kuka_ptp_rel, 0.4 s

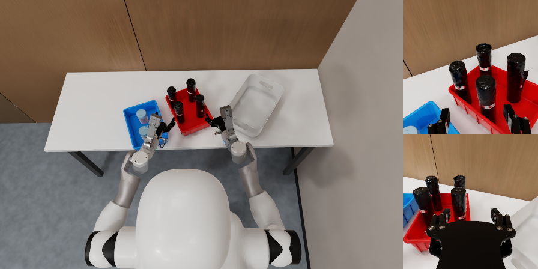R joints 14 13 -21 -99 16 30 -2, 583 -90 177, 90 32 -30, 34 -94 3, 72. L joints -6 22 18 -109 -21 30 7, 550 138 202, 93 -27 -26, -31 -95 -10, 72. Camera -37 -34 1212, 44 1 -90, -1 -100 -1

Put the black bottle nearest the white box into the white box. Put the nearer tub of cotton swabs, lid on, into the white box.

R: PTP_REL {A1 7.87, A2 -5.67, A3 -2.20, A4 6.44, A5 0.08, A6 10.21, A7 -2.62}
L: PTP_REL {A1 0.97, A2 -2.29, A3 -6.58, A4 -4.41, A5 -6.27, A6 18.36, A7 5.39}
